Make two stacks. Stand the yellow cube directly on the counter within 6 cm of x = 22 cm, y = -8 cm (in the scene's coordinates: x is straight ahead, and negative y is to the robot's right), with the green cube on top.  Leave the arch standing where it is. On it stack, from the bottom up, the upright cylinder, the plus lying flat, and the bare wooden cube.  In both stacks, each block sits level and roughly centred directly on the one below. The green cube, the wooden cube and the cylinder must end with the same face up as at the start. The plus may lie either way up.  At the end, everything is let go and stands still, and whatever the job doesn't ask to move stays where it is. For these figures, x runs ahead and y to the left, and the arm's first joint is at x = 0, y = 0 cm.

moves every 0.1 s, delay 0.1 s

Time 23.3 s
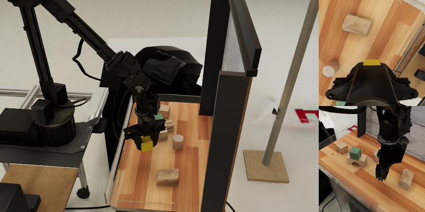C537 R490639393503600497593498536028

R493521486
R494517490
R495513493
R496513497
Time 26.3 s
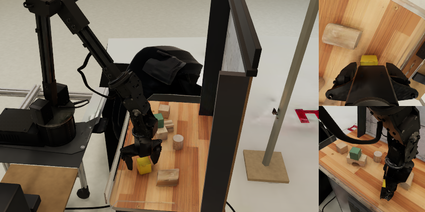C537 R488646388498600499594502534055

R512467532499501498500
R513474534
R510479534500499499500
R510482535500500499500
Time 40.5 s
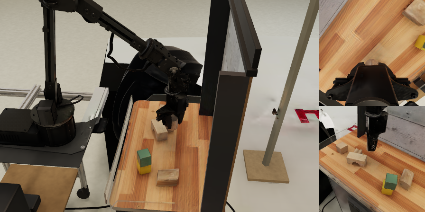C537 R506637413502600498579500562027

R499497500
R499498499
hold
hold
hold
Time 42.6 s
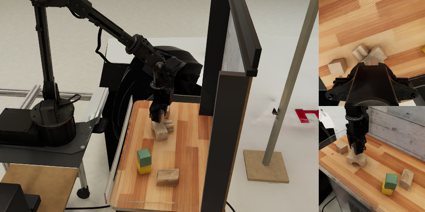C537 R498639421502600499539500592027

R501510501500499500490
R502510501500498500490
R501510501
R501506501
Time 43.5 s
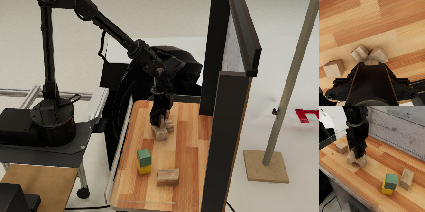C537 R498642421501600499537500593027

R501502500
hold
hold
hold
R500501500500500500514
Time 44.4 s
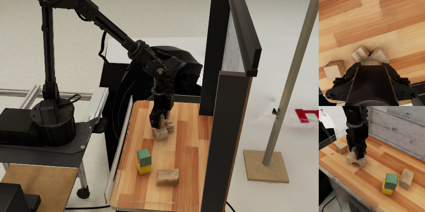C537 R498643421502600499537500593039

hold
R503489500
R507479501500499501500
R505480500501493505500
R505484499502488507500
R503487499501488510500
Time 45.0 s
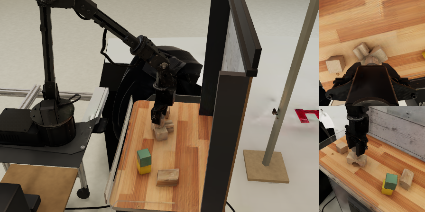C537 R498639421496600498527503596039

R505487501501489510500
R508492503501488510500
R509495505501488511500
R509499506501487511500
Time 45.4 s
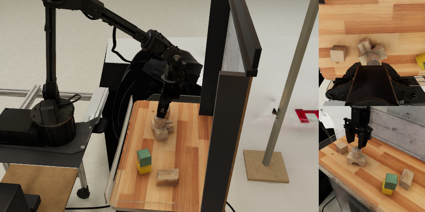C537 R499634422482598497508505600039

R510503506501488511500
R509505505501487511500
R507505504500487511500
R507508504500490510500
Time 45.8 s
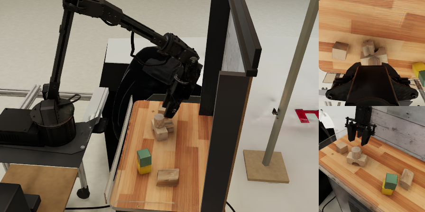C537 R502635424467594494489503599039

R508510504500492507500
R507509504500494505500
R504504503500497503500
R502504501
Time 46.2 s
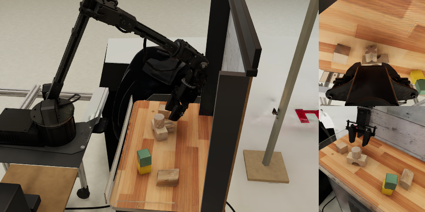C537 R505640425460591491479501598039

R501504501
R502505501
R502506501
R502507502
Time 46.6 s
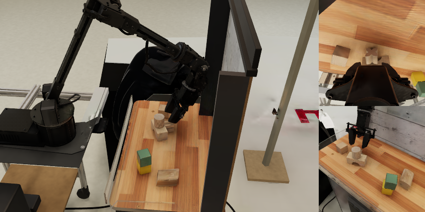C537 R504641425458590490479501598039

R503505501
R503502501
R503500501
R503499502
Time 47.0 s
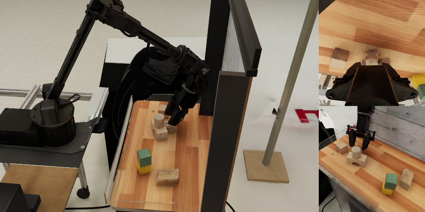C537 R504643425457590490479501598039

R503499501
R502499501
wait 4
R495508499500499500507
R489518497500500500507
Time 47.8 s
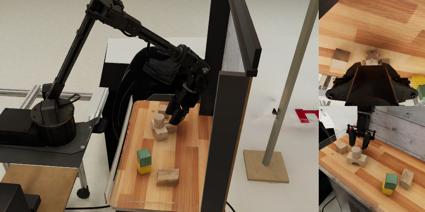C537 R505643426459591490478501598040

R490518498500500500505
R491517498
R494512499
R494508499
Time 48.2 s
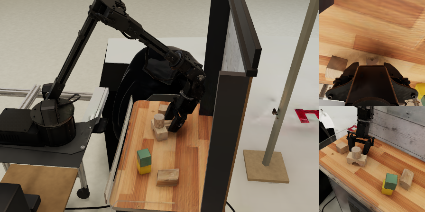C537 R504649425462592491478501598046

R496505498499500502464
R496503499499500502464
R496501499500500501477
R496501499500500501487
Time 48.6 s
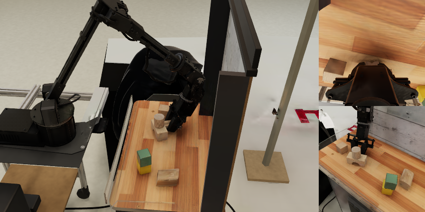C537 R504651425461592490478501598025

R496501500500500502487
R496501499500500501487
R499495499
R501490500
R503481501501500496490
R505473501502501491490
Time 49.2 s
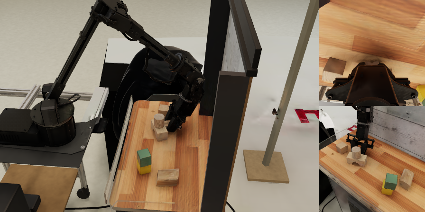C537 R504649425462592491478501598024

R506466502503500485490
R504466501504500482490
R502478501503501488490
R501491500501500496490
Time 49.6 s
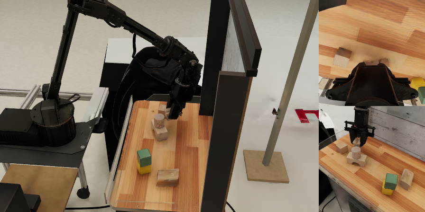C537 R505638426478597494478501598024

R501498500
hold
hold
R500496500502500492490
R502494500504501484490
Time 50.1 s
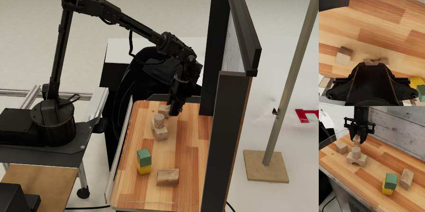C537 R506637426482598495478501598024

R501491500505500481490
R501489500505500480490
R500490499504500481490
R500490499504500481490
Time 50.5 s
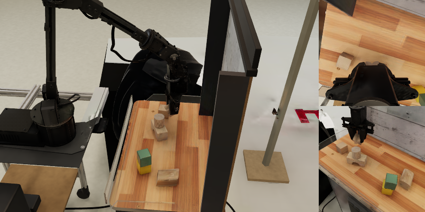C537 R507635426511599502478501598024

R499490499505500481490
R498490498505500481490
R497491497504500481490
R497491496504500481490
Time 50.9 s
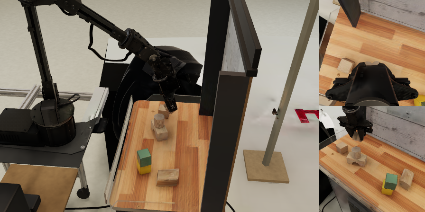C537 R506632426538592508477501597024

R496492495504501482490
R496491494505501481490
R495493494505501481490
R494493491505502482490
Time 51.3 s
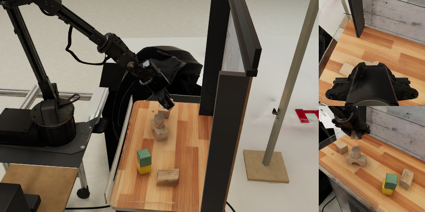C537 R504629426561578515475501597024

R493494491505503482490
R492495492506501481490
R490499493505500482490
R490503492504503485490
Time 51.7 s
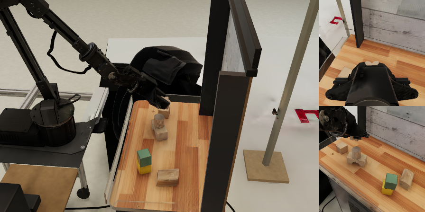C537 R501626424580556520476501597024

R493504493503502490490
R495509495502502496490
R499509496501502497490
R499510497501502498490
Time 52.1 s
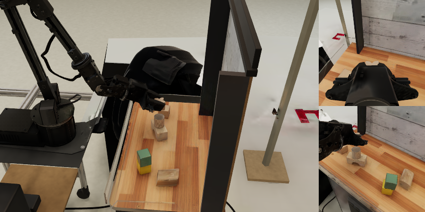C537 R500627423587545521476500597024

R499510497501501498490
R499510498501501498490
R499508497
R498505497
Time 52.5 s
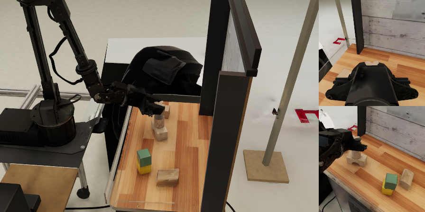C537 R499630423588541522477499597024

R500501497
R501500497
R500501497
R500501497
R501500498
R500500498
hold
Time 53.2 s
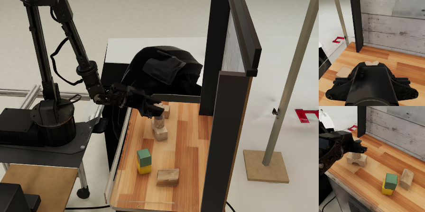C537 R499631423588542521477499597024

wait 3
R502502501
R505503503
R505502504
R503502504
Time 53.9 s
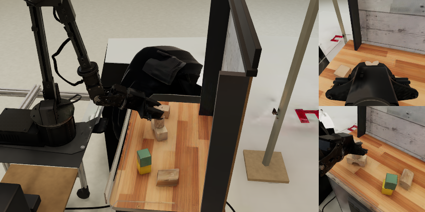C537 R499632422588544519479499598024

R503502503
R503501503
R502500503
R502499503
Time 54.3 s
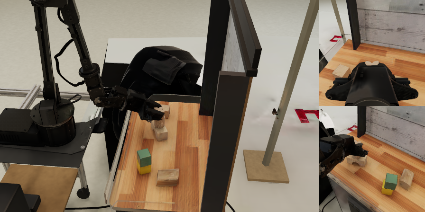C537 R499633422588543519480499598024

R502499503
R502500503
R502499503
R501500503
R501500502
hold
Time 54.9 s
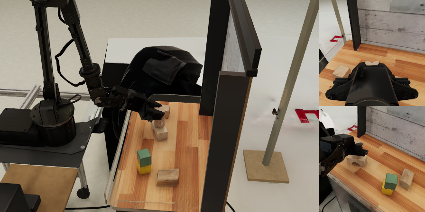C537 R500633422588543519479499598024

hold
hold
R500499500500500499514
R500500500500500499513
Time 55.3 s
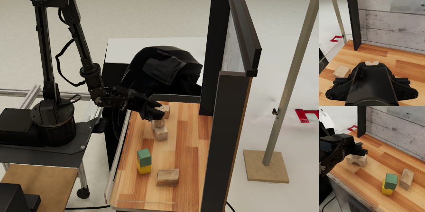C537 R500633422588543519479499598025

R500500500500500500509
hold
hold
hold
R497488501499499496521
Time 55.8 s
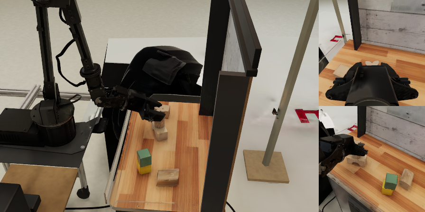C537 R500633422588543519479499598036

R494476502499498492521
R499476505494495495512
R504484508487492501500
R505489513486490503500
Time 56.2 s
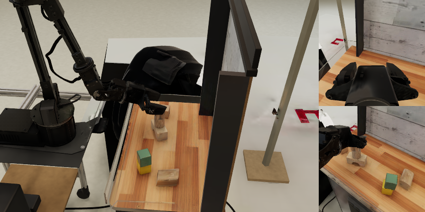C537 R500627424589540521474508596056

R505492516488489504500
R503498515488489506500
R503501514487489507500
R502503513488490508500
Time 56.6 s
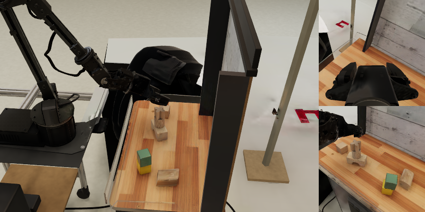C537 R501626429581552525458524588056

R501504512489490508500
R501506511489490509500
R501507510488489510500
R501508509488489511500
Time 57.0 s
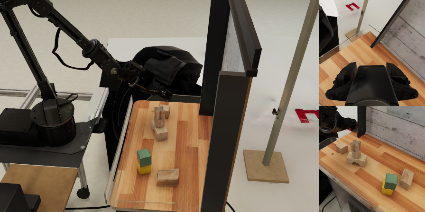C537 R501628434571566526443532576056

R501508508488489511500
R501508508488489511500
R500508509489490511500
R500509508489490512500
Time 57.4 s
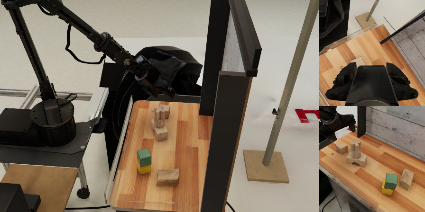C537 R502631437556580523427534560056

R500509507489489512500
R500510506490490512500
R500510506491490513500
R500511505491490514500
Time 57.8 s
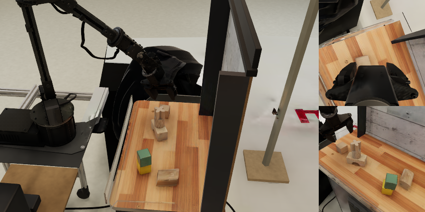C537 R502635440536592516412527540056

R500511504491491513500
R498511502491492513500
R498510501492492512500
R499509500494494510500
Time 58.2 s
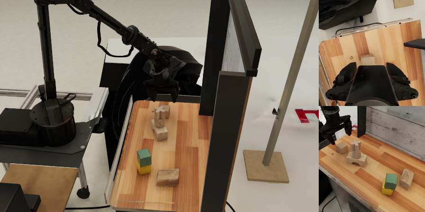C537 R501638441518598509405515526056

R500508500495495510500
R498509499494493511500
R499508499495494510500
R499505499497497506500
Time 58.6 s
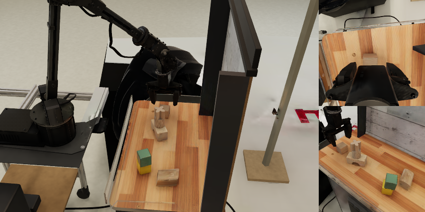C537 R501641441504600502401504516056

R499503499
hold
hold
R496510496
R493520493
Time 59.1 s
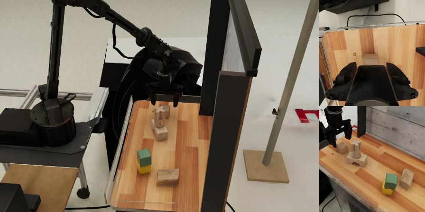C537 R501642441503600501401502516056

R495522495
R496520496
R498515497499501501489
R498510496499501501489
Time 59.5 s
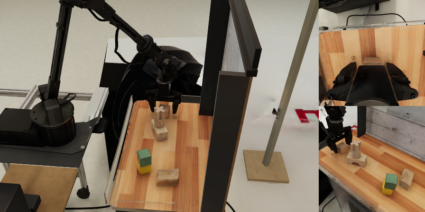C537 R500648441503600502401503515054

R498506496500501501465
R499503497500501500470
R499502497500501500483
R499502498500501500487
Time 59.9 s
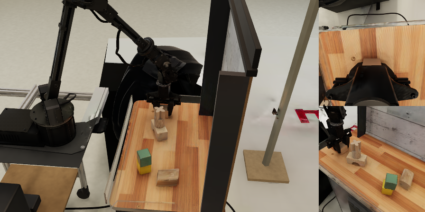C537 R500650441502600502401502515029

R499502498500501500487
R499502497499501500487
R502491499
R505479502
R504464500
R503452497
R501450489
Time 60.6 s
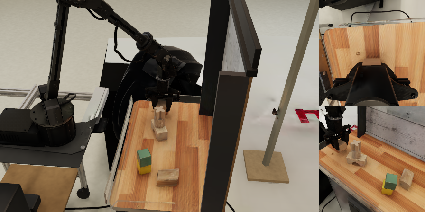C537 R499640440499600500401499515029

R499453481
R498463475
R497472473
R498484483
